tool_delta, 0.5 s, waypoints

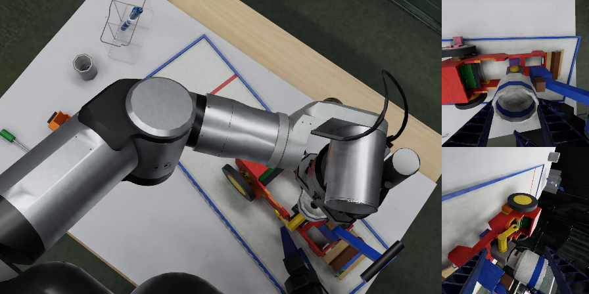R 123 1088 99, -30 46 84, -40 -85 33, 89. L 163 1045 166, 1 100 0, 63 -1 -78, 60. Camera 1197, 0 97 24, 100 0 0

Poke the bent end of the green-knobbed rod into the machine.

R500500500500500500501 L500500498500500500516
